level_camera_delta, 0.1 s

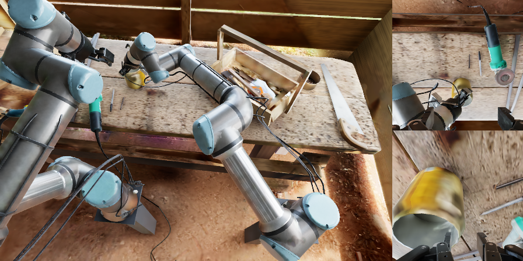R -344 839 828, -52 81 27, -46 0 -89, 40. L -325 551 585, 3 89 46, -100 -1 9, 87. Camera 963, 2 86 50, 100 -2 0

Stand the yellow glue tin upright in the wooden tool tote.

R500522501500500500498 L500500500500500500501
